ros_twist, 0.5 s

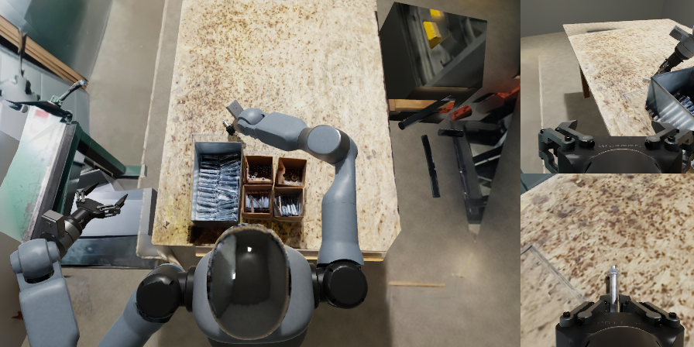R 648 94 14, 37 33 -87, 67 -75 0, 12. L 307 448 272, 77 -32 -56, -39 -92 -1, 103. Camera 21 -11 1248, 32 -2 -95, -3 -100 1

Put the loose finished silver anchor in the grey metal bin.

right_twist: {linear: {x: -0.078, y: 0.018, z: 0.216}, angular: {x: -0.01, y: 0.01, z: -0.03}}
right_gripper: {position: 0.000}
left_twist: {linear: {x: 0.000, y: 0.000, z: 0.000}, angular: {x: 0.00, y: 0.00, z: 0.00}}
left_gripper: {position: 0.103}
